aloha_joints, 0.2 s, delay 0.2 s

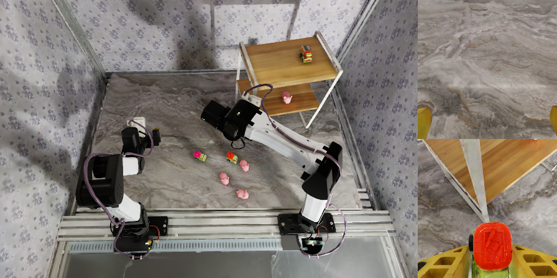R joints 54 104 105 -84 42 80, 299 -84 241, 60 -32 -73, -49 -87 -1, 30. L joints 2 90 23 38 1 1, 381 325 61, 87 4 -49, 4 -100 -2, 93. Camera -149 33 951, 48 1 -88, -1 -100 -2
[0.031, 1.567, 0.398, 0.667, 0.016, 0.017, 1.00, 0.942, 1.818, 1.837, -1.458, 0.741, 1.389, 0.32]

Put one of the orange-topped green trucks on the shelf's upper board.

[0.031, 1.567, 0.398, 0.667, 0.016, 0.017, 1.00, 0.789, 1.572, 1.919, -1.391, 0.714, 0.825, 0.00]
